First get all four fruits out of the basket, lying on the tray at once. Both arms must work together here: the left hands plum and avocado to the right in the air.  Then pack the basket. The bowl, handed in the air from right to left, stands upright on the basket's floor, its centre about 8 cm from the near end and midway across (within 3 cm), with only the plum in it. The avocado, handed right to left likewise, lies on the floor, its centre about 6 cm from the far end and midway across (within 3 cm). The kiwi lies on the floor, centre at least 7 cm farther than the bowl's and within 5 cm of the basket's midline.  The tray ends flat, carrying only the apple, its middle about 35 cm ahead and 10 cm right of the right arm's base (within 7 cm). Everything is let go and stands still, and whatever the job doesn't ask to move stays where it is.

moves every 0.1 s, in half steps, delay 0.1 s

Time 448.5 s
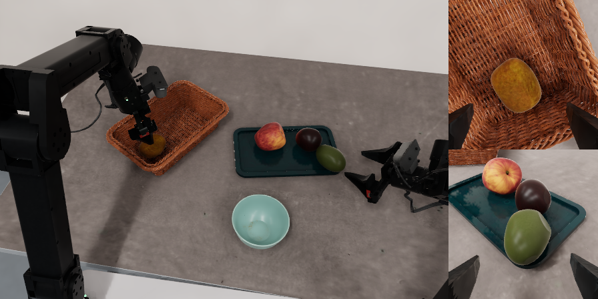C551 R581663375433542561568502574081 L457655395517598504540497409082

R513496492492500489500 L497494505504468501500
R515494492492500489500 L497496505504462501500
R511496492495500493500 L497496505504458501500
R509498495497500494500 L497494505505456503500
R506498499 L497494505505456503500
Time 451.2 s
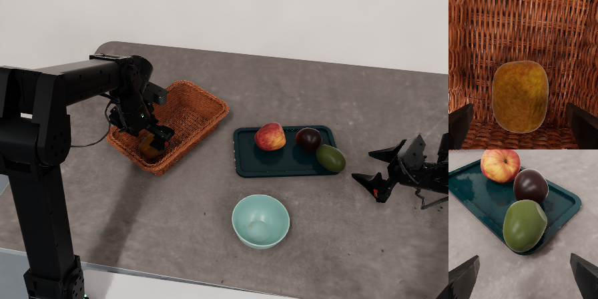C551 R584662373436551558568501573081 L457668395509599513582500443082

L505532507
L503522506
L501512504500498500460
L500506502498498500460
L500504500498498500460
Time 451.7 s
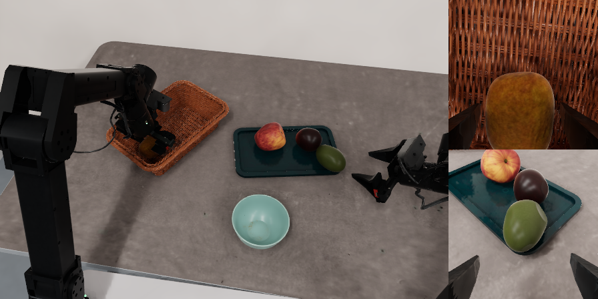C551 R584662373436551558568501573081 L458673396509599514582500443061

L500502498498500498460
L500504498498500498460
L499504496498500498460
L500502498498500500460
L500488498
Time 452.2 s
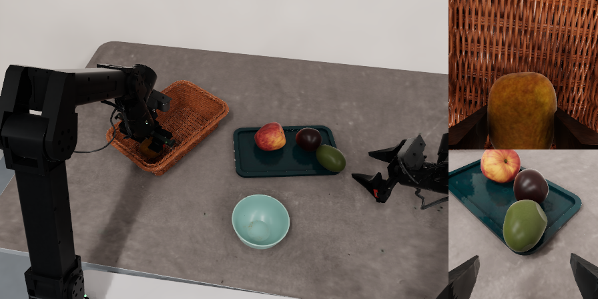C551 R584662373436551558568501573081 L458673397509599514583500444048

L500472498
L500434498
L500402500
L500406500
L499428496
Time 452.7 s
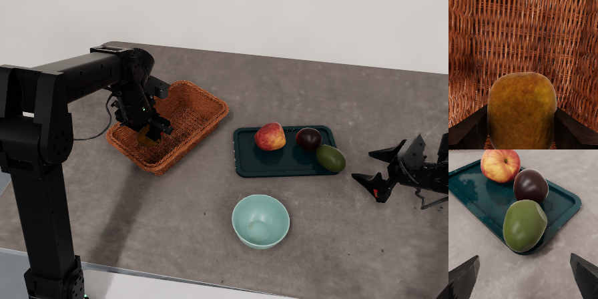C551 R584662373436551558568501573081 L458661397509599514583500444048

L499464492
L499484494
L500494498
L502496500
L502494502
